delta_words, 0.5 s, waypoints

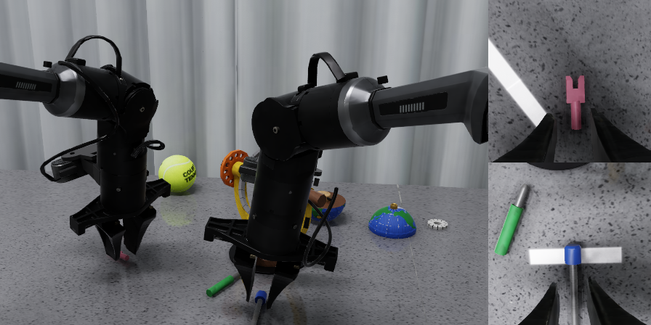R 19 357 598, -14 96 23, 97 18 -17, 19. L -168 367 729, -12 96 23, 70 -8 71, 24. Camera 391, 0 32 95, 100 0 0

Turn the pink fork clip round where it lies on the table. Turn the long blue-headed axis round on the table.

R left 1 down 15 away 3 tipaway 0 open 1 L down 11 away 3 ccw 1 tipright 1 close 1
